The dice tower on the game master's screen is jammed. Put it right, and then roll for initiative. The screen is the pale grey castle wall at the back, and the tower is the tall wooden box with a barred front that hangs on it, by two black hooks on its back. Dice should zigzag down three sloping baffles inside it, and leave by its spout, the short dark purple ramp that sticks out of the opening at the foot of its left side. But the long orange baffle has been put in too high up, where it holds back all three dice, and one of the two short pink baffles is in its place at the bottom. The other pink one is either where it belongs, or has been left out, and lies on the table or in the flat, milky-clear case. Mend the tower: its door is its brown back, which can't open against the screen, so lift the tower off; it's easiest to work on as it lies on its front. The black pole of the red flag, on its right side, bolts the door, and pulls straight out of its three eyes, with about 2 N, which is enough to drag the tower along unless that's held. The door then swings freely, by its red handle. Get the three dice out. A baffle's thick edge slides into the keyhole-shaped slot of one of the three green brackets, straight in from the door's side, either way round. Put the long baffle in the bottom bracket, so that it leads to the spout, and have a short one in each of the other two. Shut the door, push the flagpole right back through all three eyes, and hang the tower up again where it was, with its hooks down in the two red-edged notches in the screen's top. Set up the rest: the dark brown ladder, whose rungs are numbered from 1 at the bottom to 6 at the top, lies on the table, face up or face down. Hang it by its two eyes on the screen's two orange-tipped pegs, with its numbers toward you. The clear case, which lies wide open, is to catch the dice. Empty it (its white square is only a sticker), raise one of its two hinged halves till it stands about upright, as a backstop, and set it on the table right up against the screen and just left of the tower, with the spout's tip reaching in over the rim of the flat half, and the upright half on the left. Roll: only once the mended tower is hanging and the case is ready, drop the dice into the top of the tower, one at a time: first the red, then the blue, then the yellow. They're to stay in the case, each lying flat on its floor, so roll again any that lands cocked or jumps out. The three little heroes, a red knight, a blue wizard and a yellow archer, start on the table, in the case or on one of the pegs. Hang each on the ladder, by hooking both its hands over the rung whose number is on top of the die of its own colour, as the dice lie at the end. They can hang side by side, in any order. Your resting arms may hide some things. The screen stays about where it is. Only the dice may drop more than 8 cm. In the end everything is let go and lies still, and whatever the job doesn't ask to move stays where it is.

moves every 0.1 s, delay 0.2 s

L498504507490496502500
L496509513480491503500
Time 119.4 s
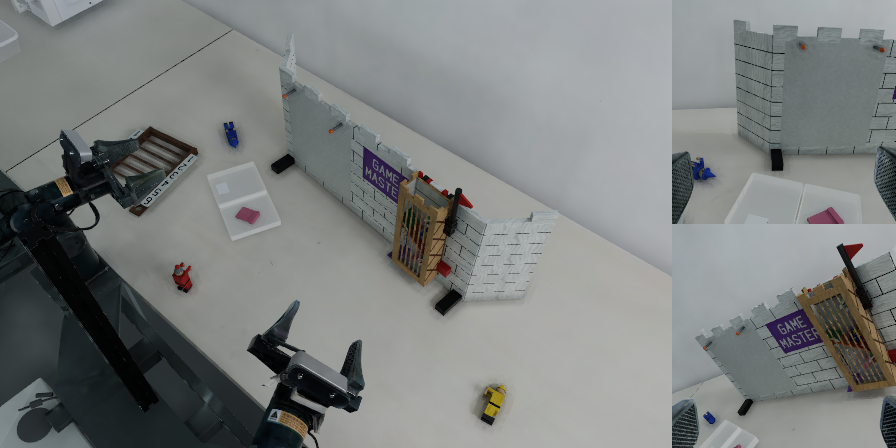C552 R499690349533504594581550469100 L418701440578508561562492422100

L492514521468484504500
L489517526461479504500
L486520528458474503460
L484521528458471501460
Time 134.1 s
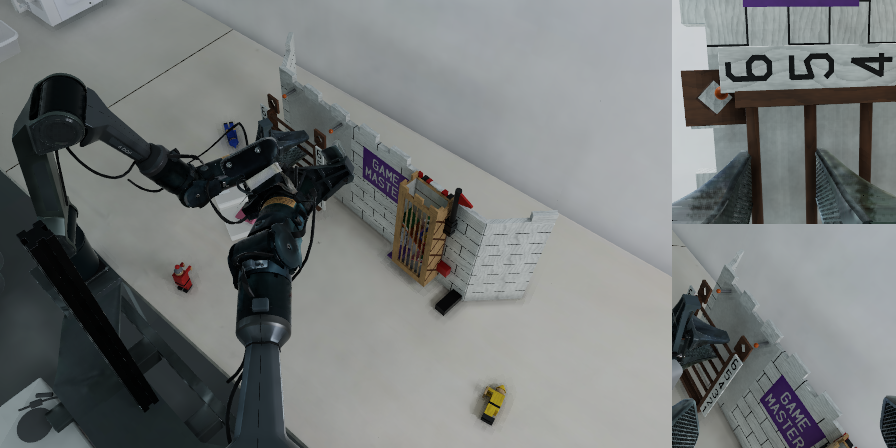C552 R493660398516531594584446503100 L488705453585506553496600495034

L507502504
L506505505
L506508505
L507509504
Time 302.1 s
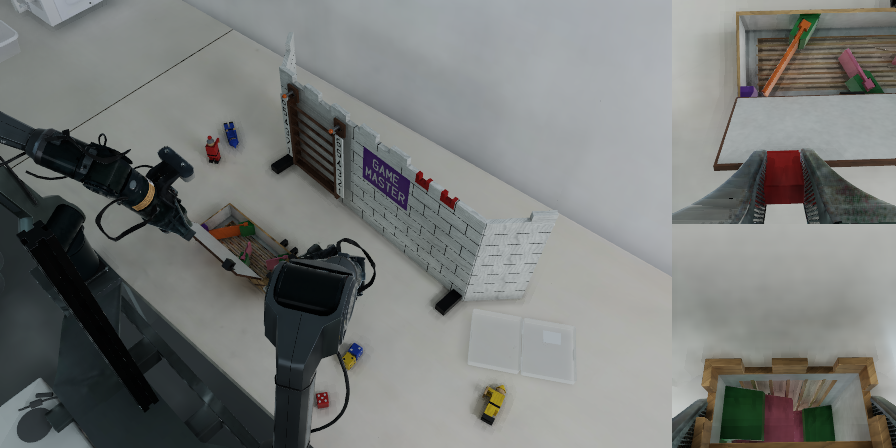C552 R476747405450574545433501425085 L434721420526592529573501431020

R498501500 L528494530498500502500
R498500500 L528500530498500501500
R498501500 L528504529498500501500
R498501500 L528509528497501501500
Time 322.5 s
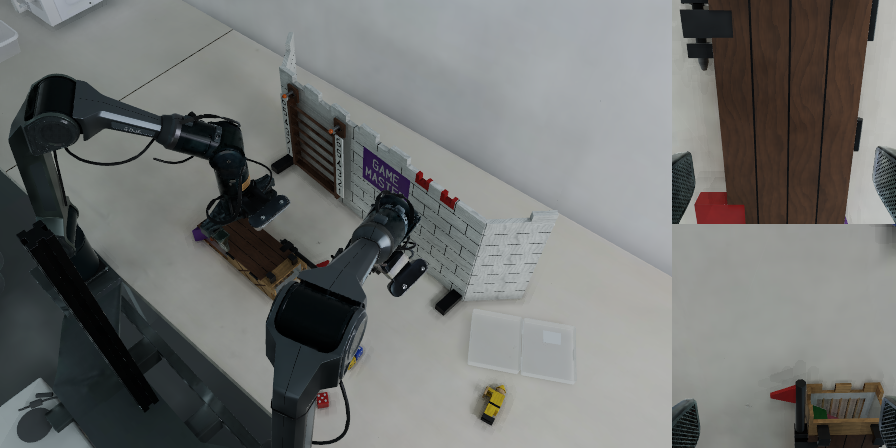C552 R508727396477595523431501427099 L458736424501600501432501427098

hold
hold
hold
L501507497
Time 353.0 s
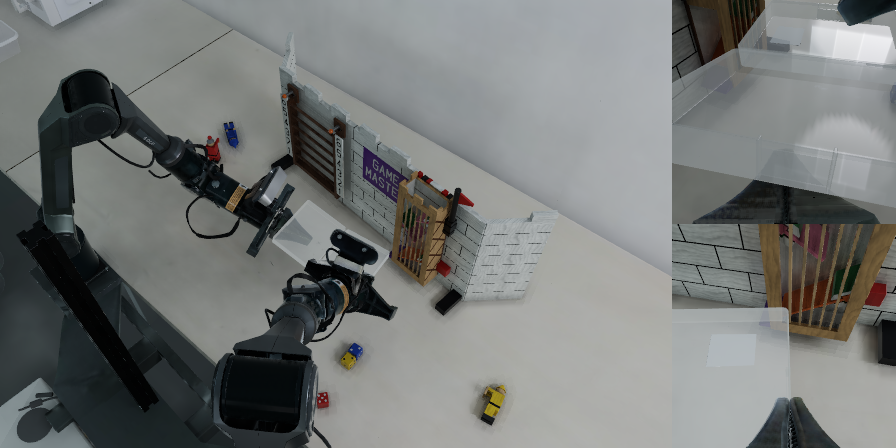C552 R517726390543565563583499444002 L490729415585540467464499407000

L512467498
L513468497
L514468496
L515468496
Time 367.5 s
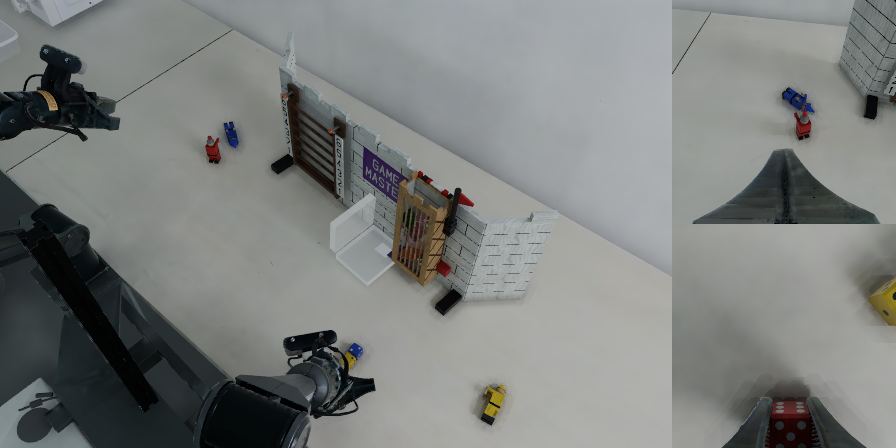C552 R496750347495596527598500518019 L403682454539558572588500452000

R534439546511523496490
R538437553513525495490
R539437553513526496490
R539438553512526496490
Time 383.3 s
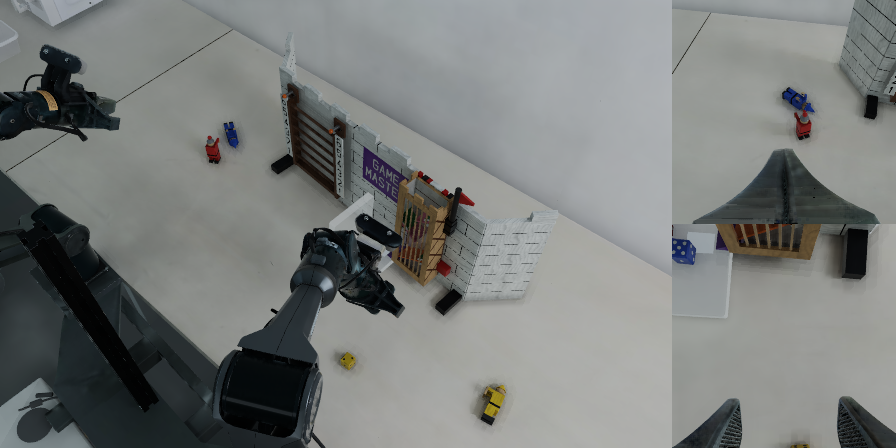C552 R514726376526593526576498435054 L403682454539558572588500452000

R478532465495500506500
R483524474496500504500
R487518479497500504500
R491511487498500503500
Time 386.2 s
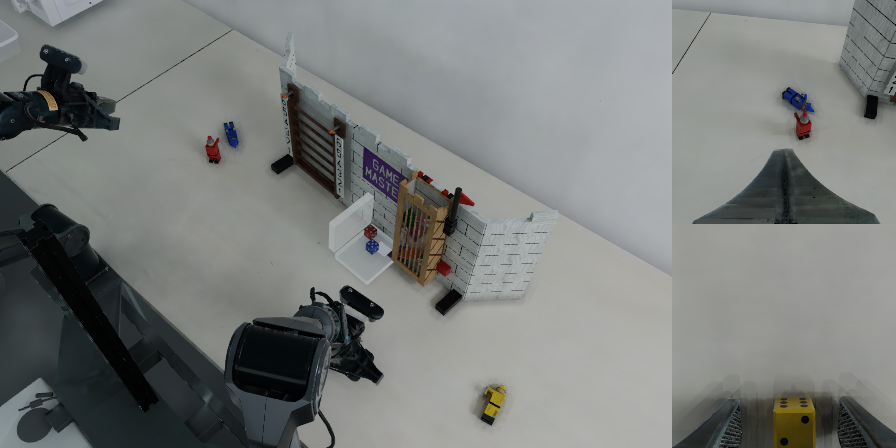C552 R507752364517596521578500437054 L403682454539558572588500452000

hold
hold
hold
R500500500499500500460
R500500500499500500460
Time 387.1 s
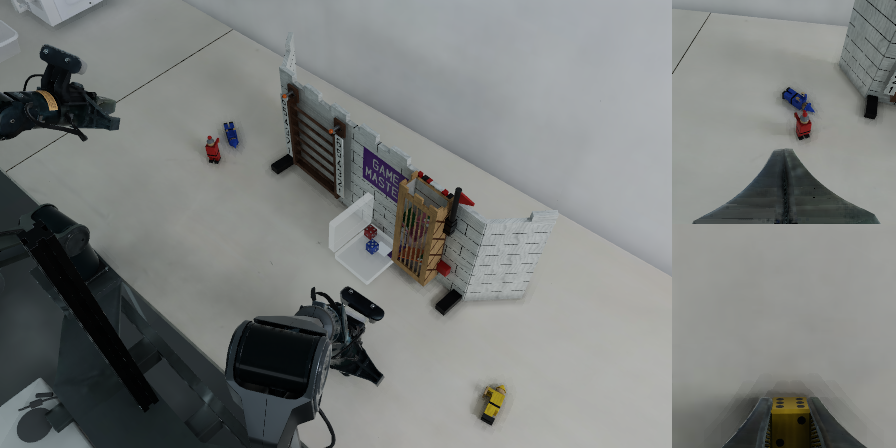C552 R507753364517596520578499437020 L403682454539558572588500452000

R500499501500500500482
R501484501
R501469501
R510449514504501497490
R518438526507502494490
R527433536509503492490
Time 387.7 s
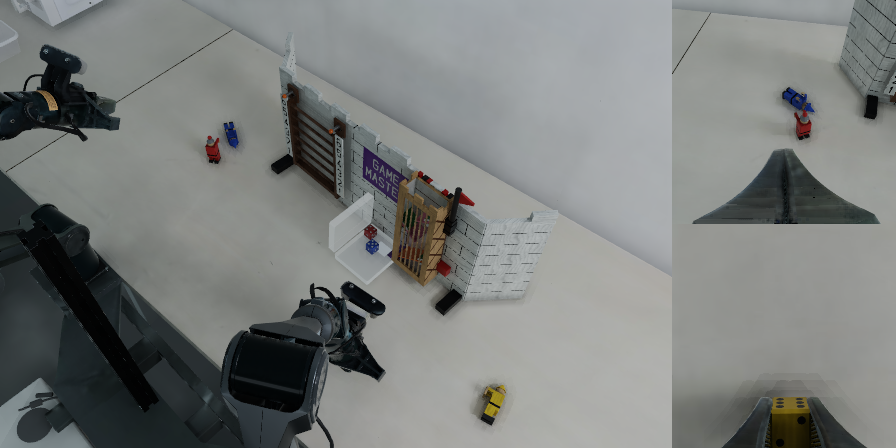C552 R508745365518596520577499436020 L403682454539558572588500452000

R530431540510503491490
R533431541510503490490
R533430540510503489490
R533431540510503489490
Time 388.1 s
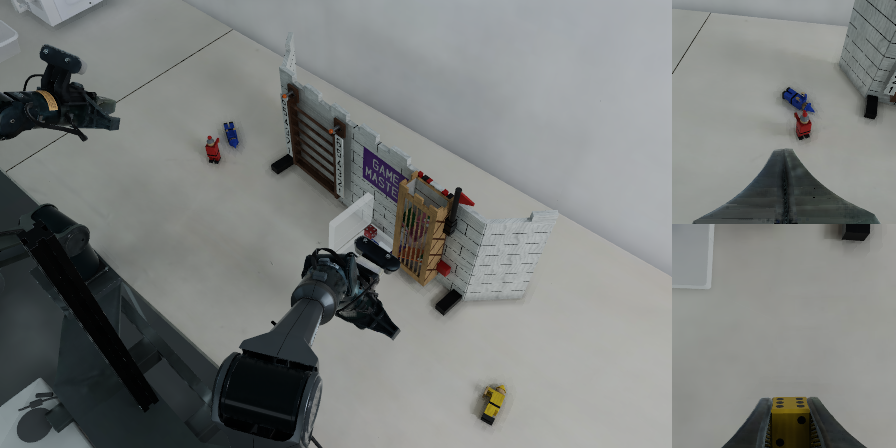C552 R517724378527592529574499433020 L403682454539558572588500452000

R533433540509504490490
R533436539509504490490
R533436538509504490490
R530444535508504491490
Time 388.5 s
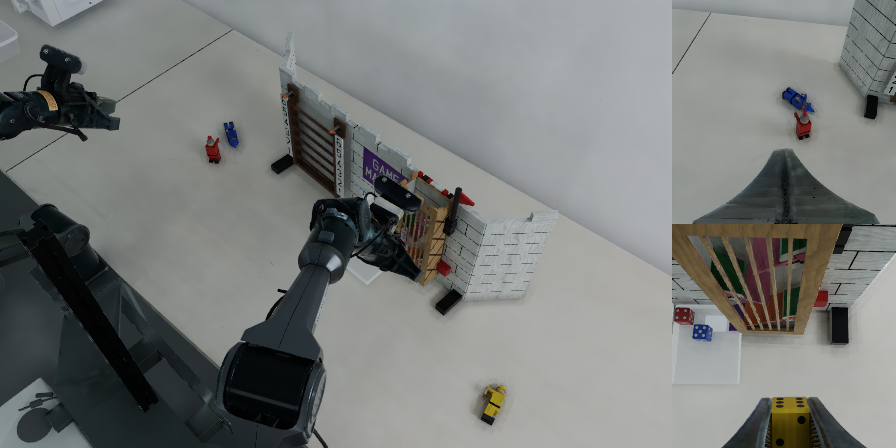C552 R528701393539584539571500430020 L403682454539558572588500452000

R528451532507503492490
R525480526504502494490
R523504521502500496490
R518517516
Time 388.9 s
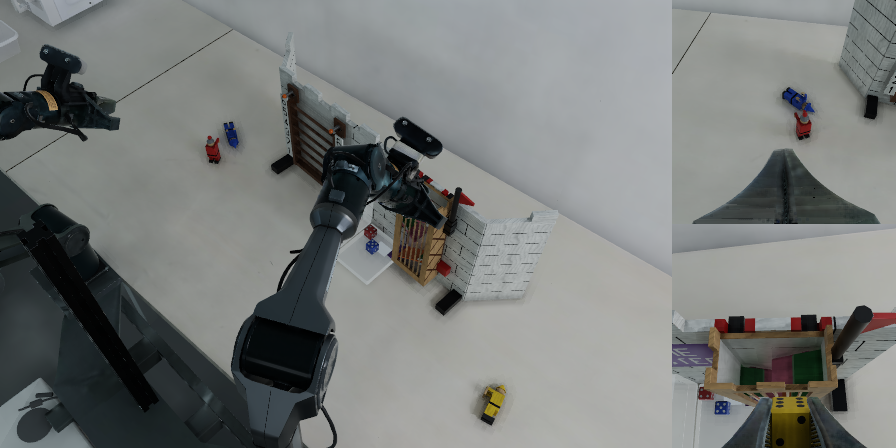C552 R537685404547576544568501427020 L403682454539558572588500452000

R514517515
R508508511
R505504507
R503501504
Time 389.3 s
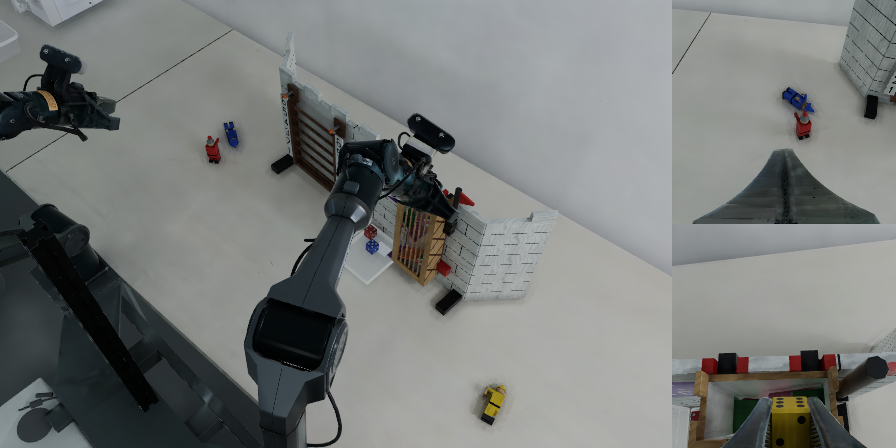C552 R541691408548577543567500426020 L403682454539558572588500452000

R502500503
R502499503
R501499503
R501499502
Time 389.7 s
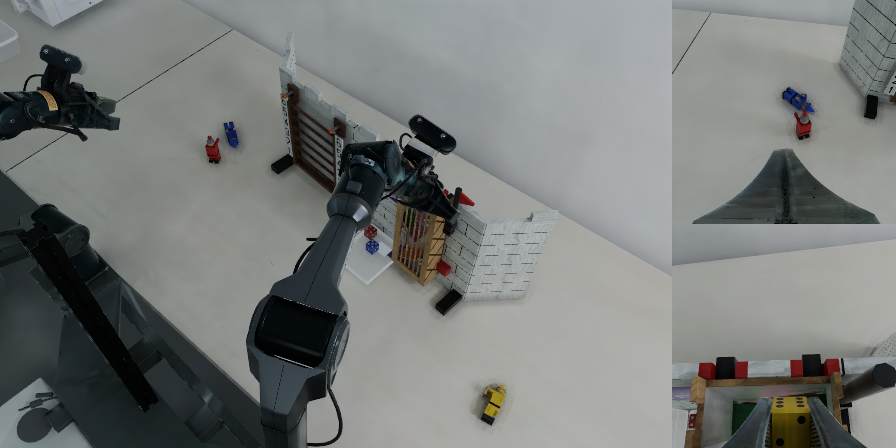C552 R542691408548576543568500426020 L403682454539558572588500452000

hold
hold
hold
hold
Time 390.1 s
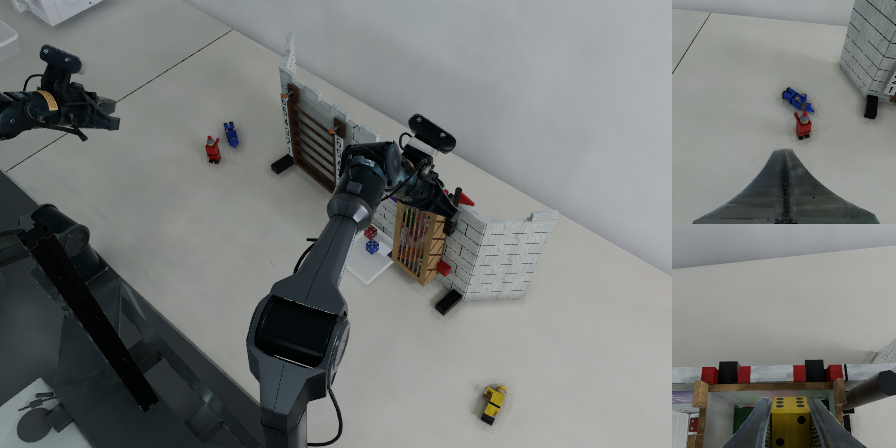C552 R542691409548576544568499427020 L403682454539558572588500452000

R500500500500500500514
R500500500500500500510
R500500500500500500508
hold
hold
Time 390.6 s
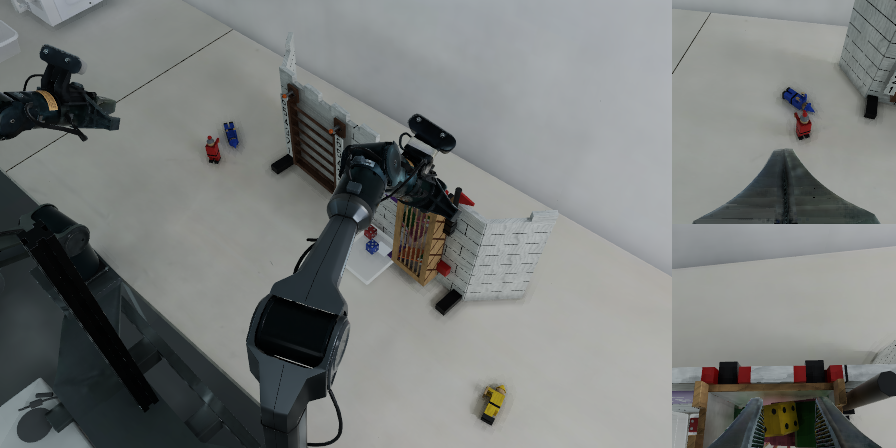C552 R542691409548576544569499427030 L403682454539558572588500452000

hold
R493488495
R486476489
R474481484499499500500
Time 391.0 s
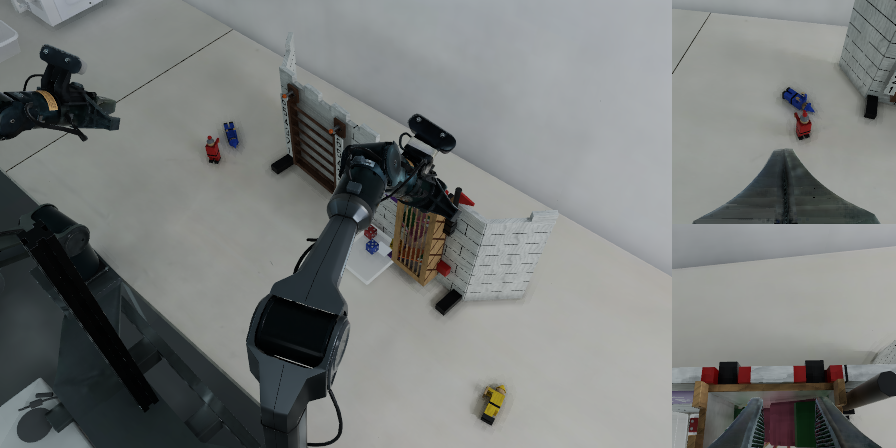C552 R542691409548576544569499427030 L403682454539558572588500452000

R464489482499498500500
R459520485498496501500
R459549487497495502500
R461565498497493503500
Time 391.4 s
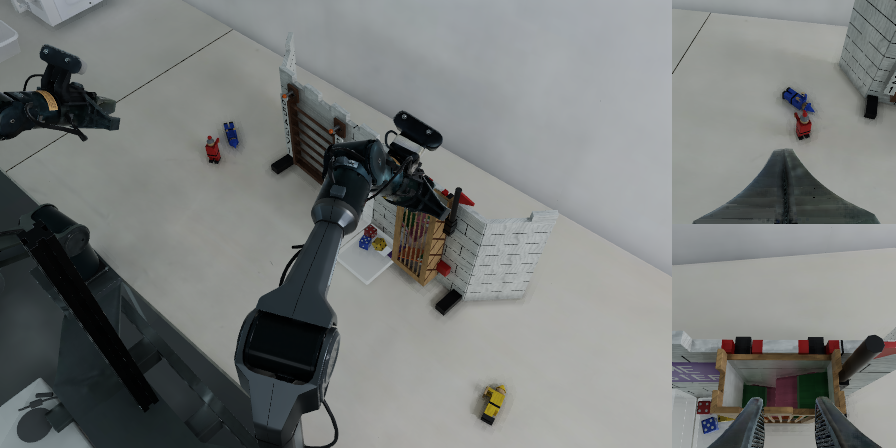C552 R533688404548576545571497429030 L403682454539558572588500452000

R463568508498491503500
R468560518499491504500
R472557524499492504500
R476549523499493504500
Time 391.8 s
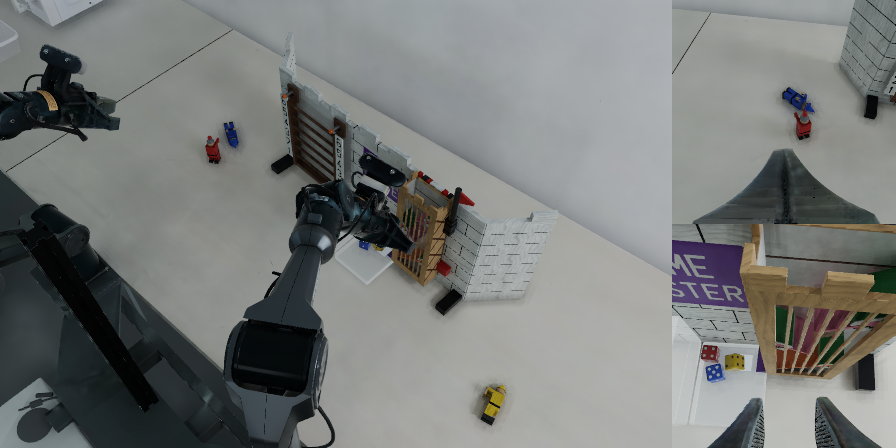C552 R522710403541579545577496436030 L403682454539558572588500452000

R479542519499494504500
R483531513499496503500
R487523509499497502500
R491513505
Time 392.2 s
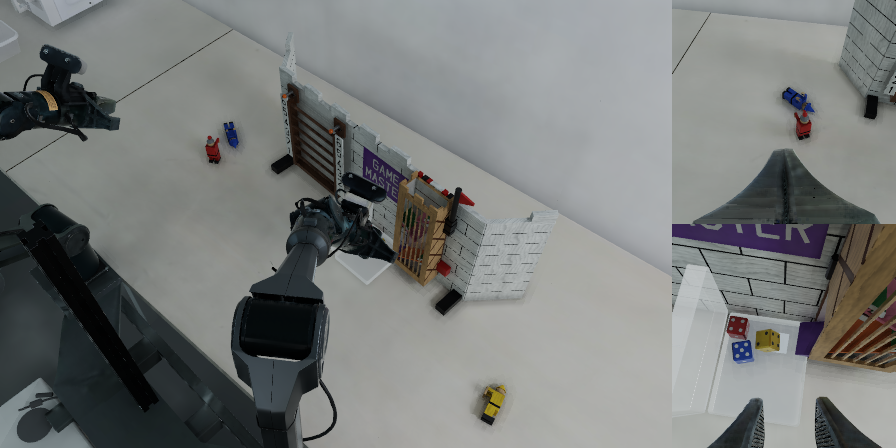C552 R516725409535582546582498442030 L403682454539558572588500452000

R494507503
R496503501
R496502501
R496502500
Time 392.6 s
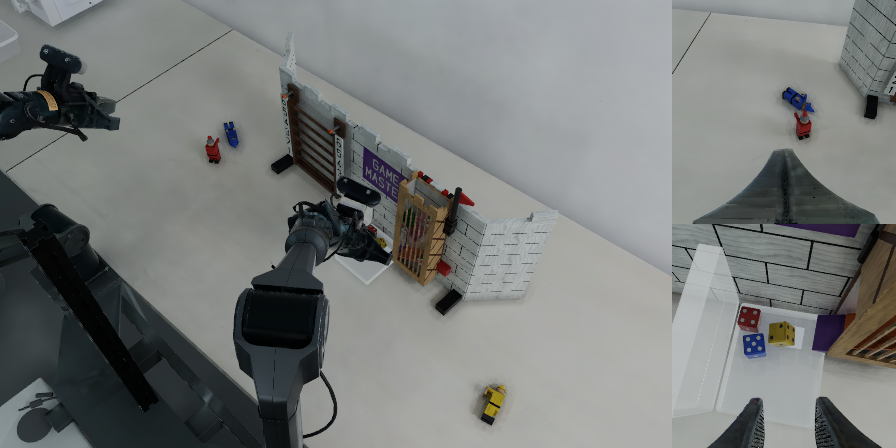C552 R514728410534582547582498444030 L403682454539558572588500452000

R497502500
R497502500
R499502500
hold
hold
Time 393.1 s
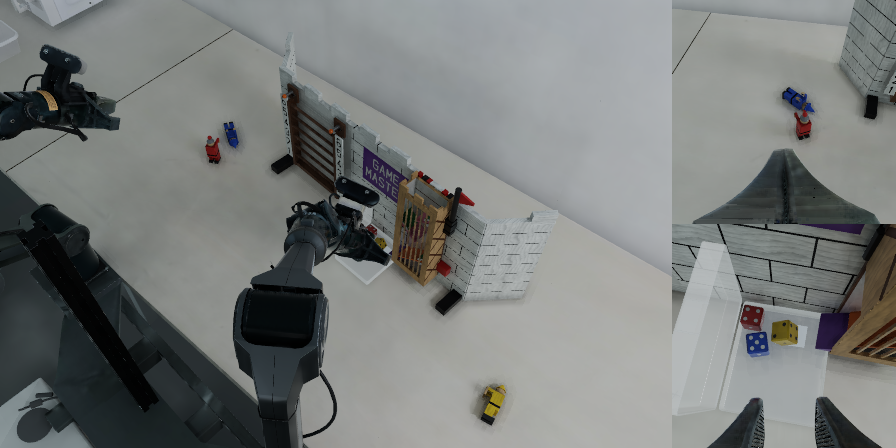C552 R513728411533582546582498443030 L403682454539558572588500452000

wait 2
R485505496501496506500
R469511492502492511500
R446514484508486517500
R432511480514483521500
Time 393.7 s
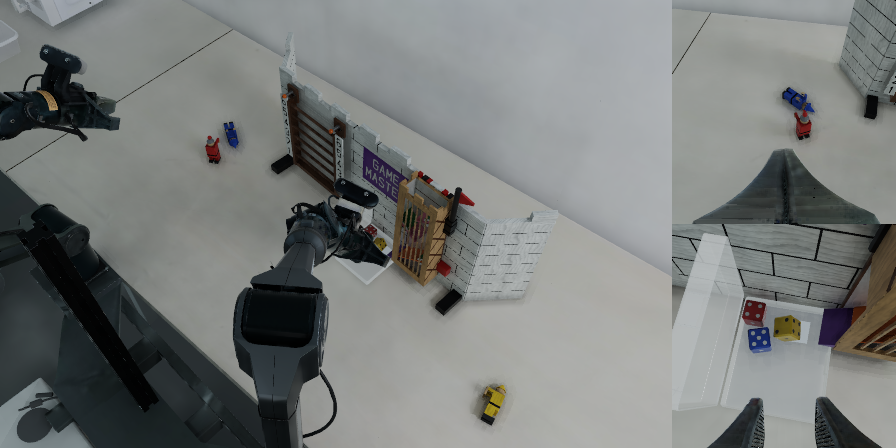C552 R510731409528584547584502446030 L403682454539558572588500452000

R448503486513488516500
R481495492522498507492
R500491498519503501492
R506491501514503499495
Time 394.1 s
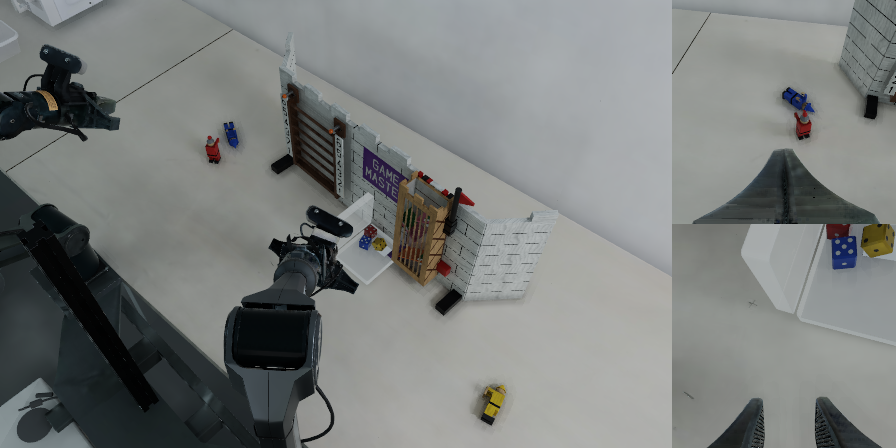C552 R493736402505581558588524459026 L403682454539558572588500452000

R505491504507501499500
R504491504504501500500
R503492502
R503493502
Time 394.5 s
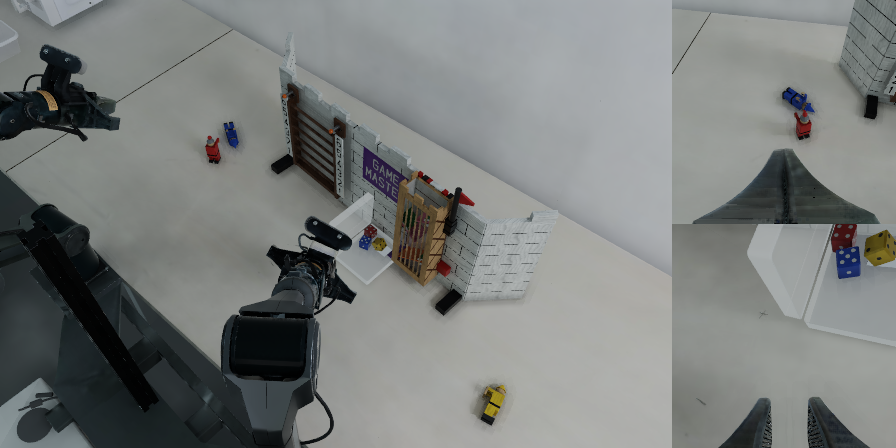C552 R493735402507575566587528459022 L403682454539558572588500452000

R503494502
R502497501
R501498501
hold
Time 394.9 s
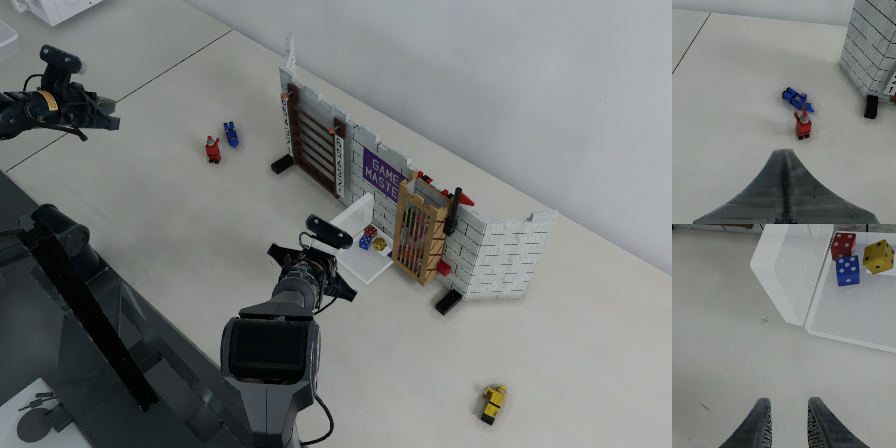C552 R494734403507574567587528459022 L403682454539558572588500452000

hold
hold
R499500500
R497499501503500500500
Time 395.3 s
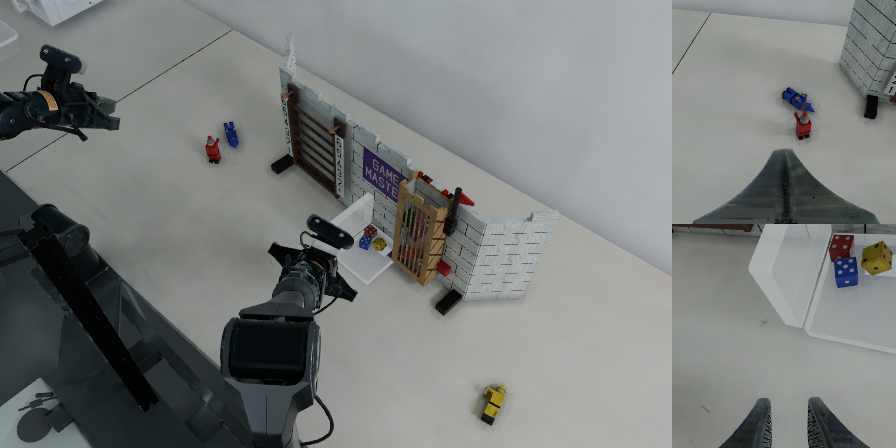C552 R494733403507574567586529459022 L403682454539558572588500452000

R497499502506501499500
R498499500508503498500
R502501497508506496500
R505502495506507495500
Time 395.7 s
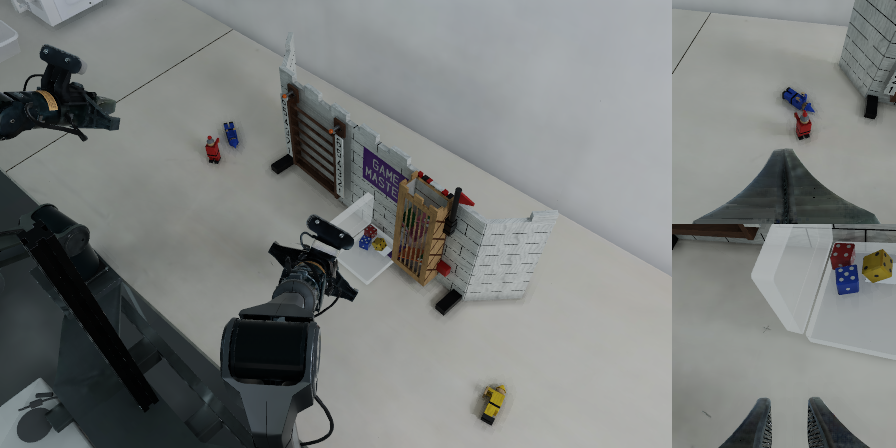C552 R494733403509570571586530459022 L403682454539558572588500452000

R507502495504506495500
R504502496501503497500
R500502497
R498503498
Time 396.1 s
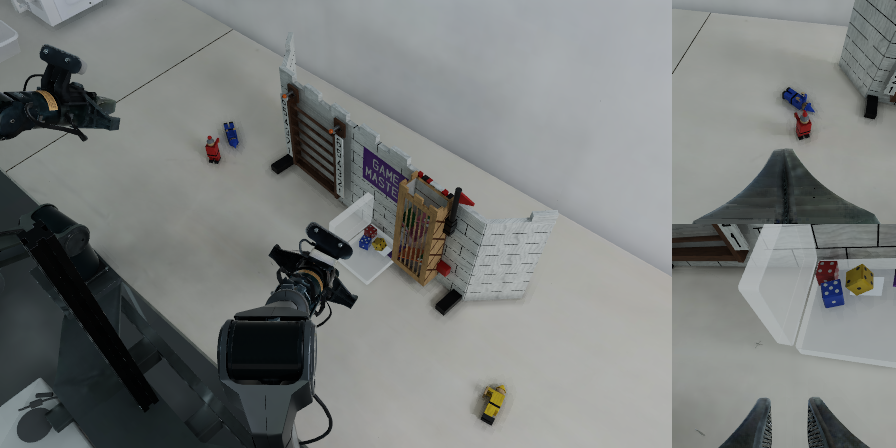C552 R496733402517564575584530455022 L403682454539558572588500452000

R497503498
R497502498
R497502498
R498502498
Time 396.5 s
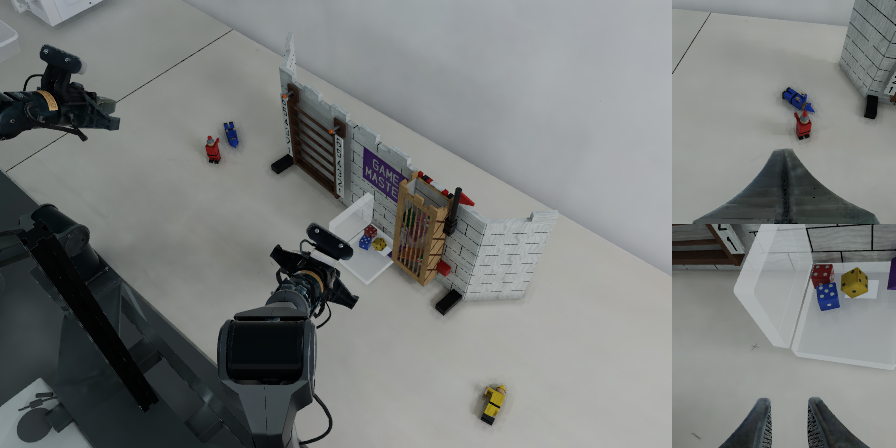C552 R496733402517564574584529455022 L403682454539558572588500452000

R499502499
hold
hold
hold
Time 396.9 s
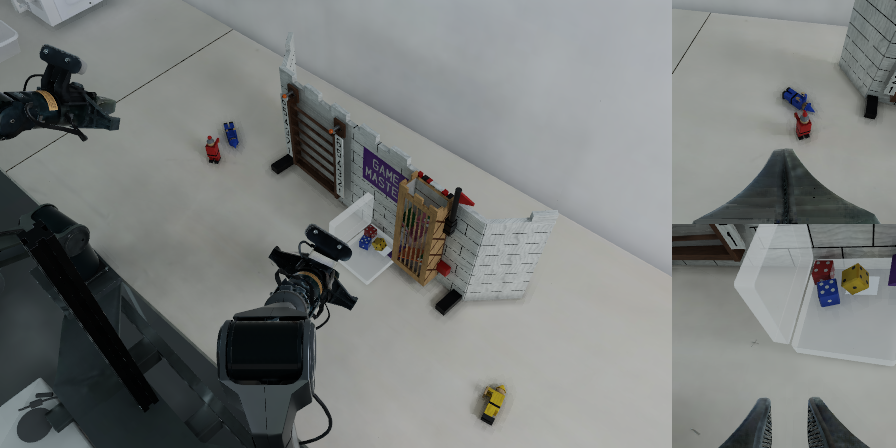C552 R496733402517565574585529455022 L403682454539558572588500452000

R520505509500509492500
R541509517500519484500
R550516512495523481500
R550519502491524481500
R536518494489518486500
R524515492489513490500
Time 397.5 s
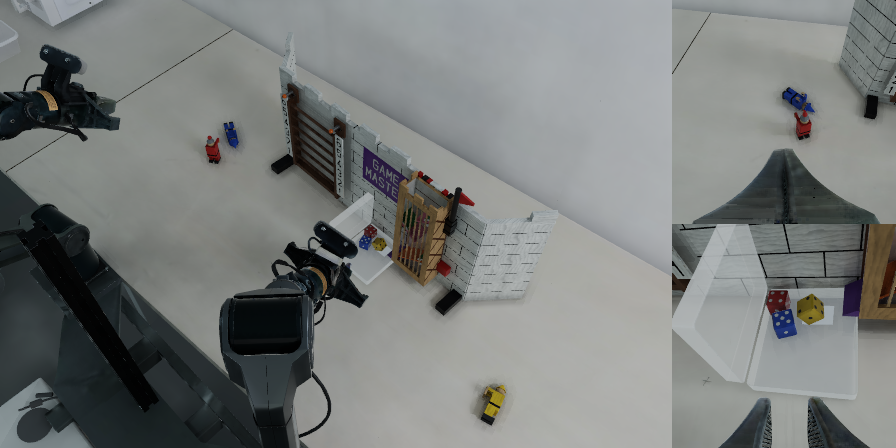C552 R509737405543562566577512438022 L403682454539558572588500452000

R513509496493507495500
R506504500497503498500
R502502502
R501501503
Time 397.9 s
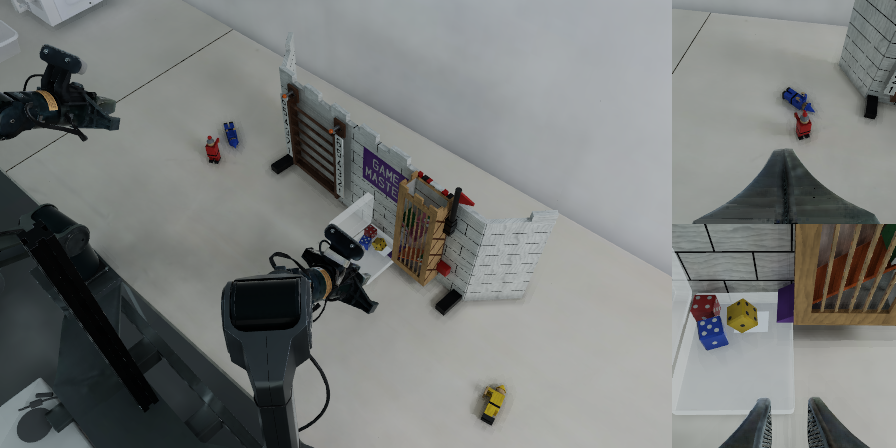C552 R515741402555564555571500429022 L403682454539558572588500452000

R501501503
R501501503
R501500503
R500500503
hold
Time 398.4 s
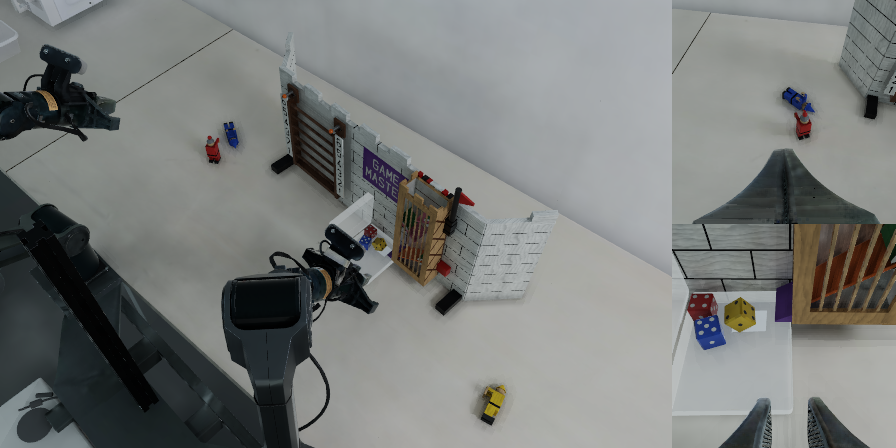C552 R515741402555564555571500429022 L403682454539558572588500452000

hold
hold
hold
R508506505
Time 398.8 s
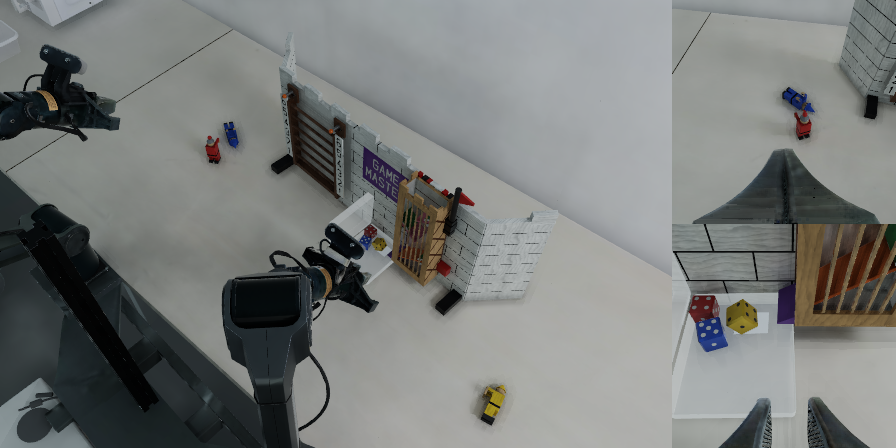C552 R515741403555563555571500429022 L403682454539558572588500452000

R516512510
R519515513
R517515513500501501500
R511513511
R507511509
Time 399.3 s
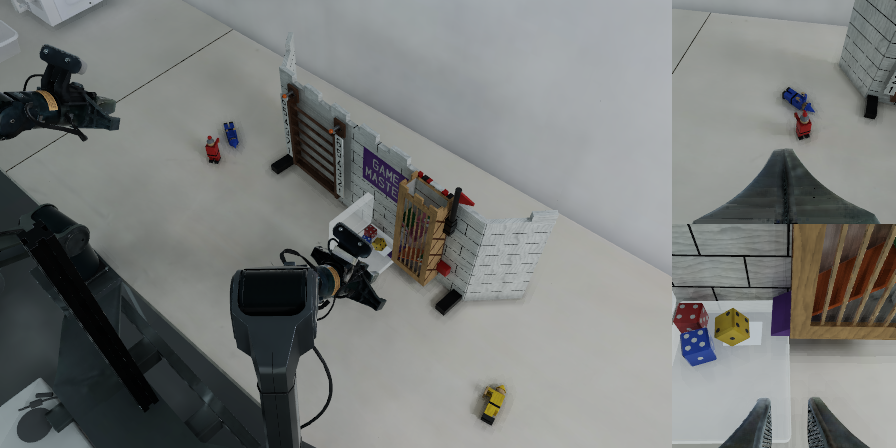C552 R520745406556562554570498429022 L403682454539558572588500452000

R506510507
R506510507
R506509507
R506509506
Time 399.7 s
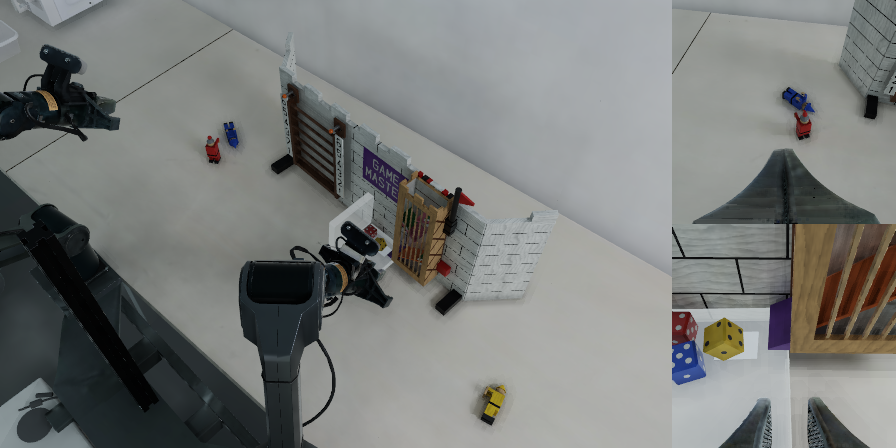C552 R522748409556563554570498429022 L403682454539558572588500452000

R503507504
R501504501
R499503500
R499502500
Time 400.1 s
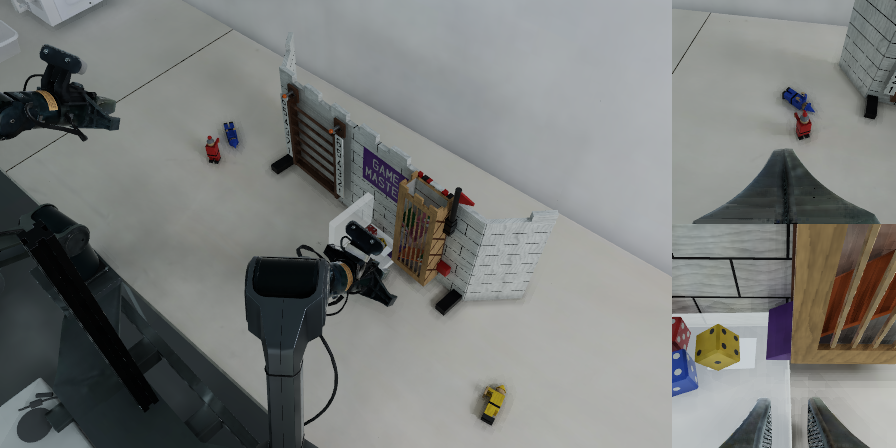C552 R524750411556563554570498429022 L403682454539558572588500452000

R499502500
R499502500
hold
hold
hold
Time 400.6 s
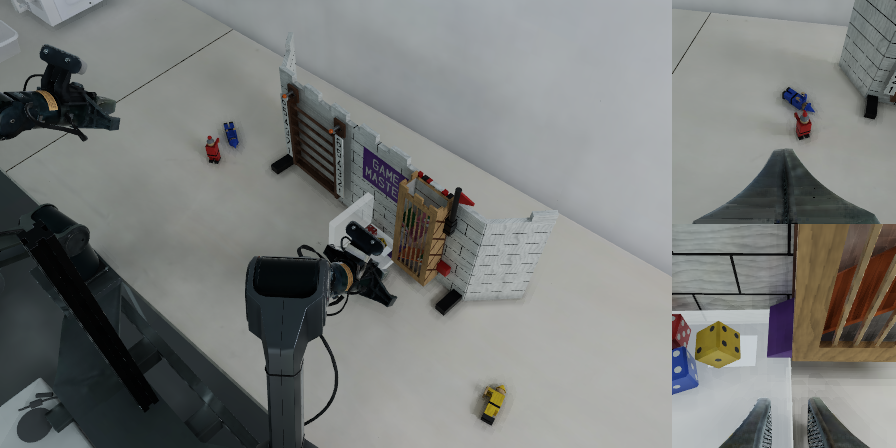C552 R524750411555564554570499429022 L403682454539558572588500452000

hold
hold
R500500500500500499479
R500500500500500499479
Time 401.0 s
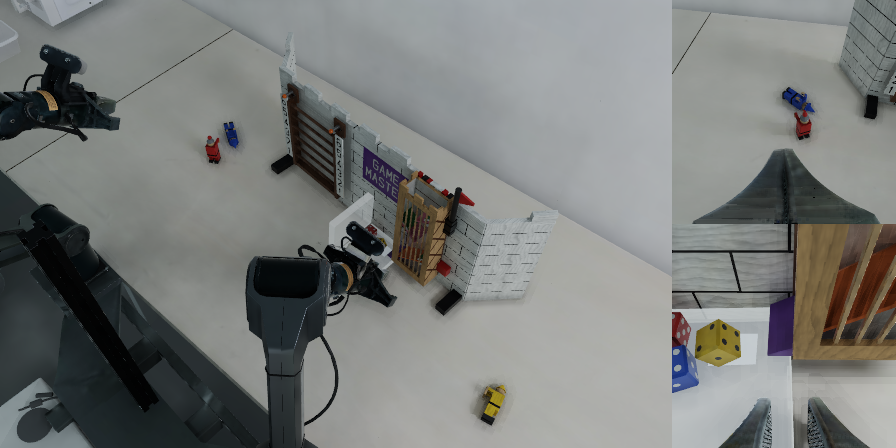C552 R524751411555564554570499429022 L403682454539558572588500452000

R500500500500500499492
hold
hold
hold
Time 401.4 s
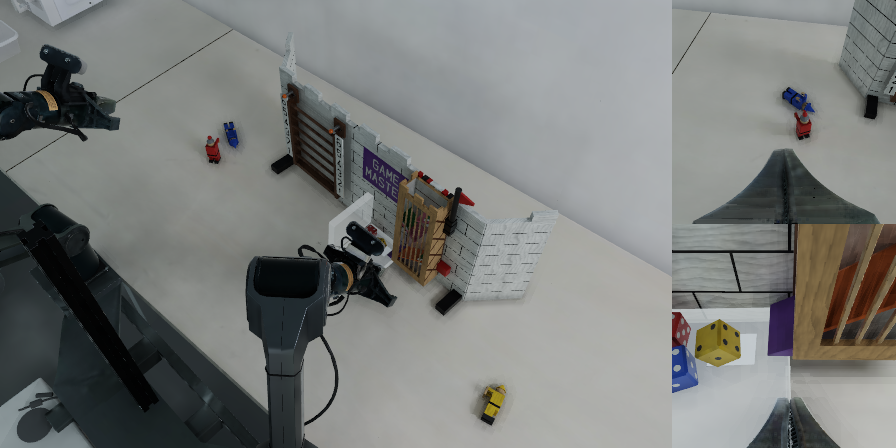C552 R524751411555564554570499429003 L403682454539558572588500452000

R495500495
R489500491
R486501486
R484501483
R483501481
R484502480499501502499
